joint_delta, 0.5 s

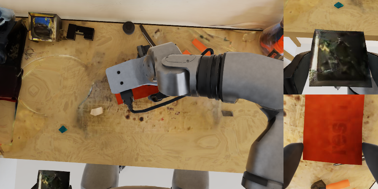R joints -100 -33 96 -7 48 51 38, 239 -4 51, -6 19 -98, 96 28 -1, 75. L joints 74 22 -5 -11 -19 -40 -12, -2 201 31, 80 -6 -59, -5 -100 4, 70. Camera 158 -1 699, 7 1 -100, 0 -100 -1

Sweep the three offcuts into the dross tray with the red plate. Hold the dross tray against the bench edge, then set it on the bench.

R666317460418423240503459 L500500500500500500500459
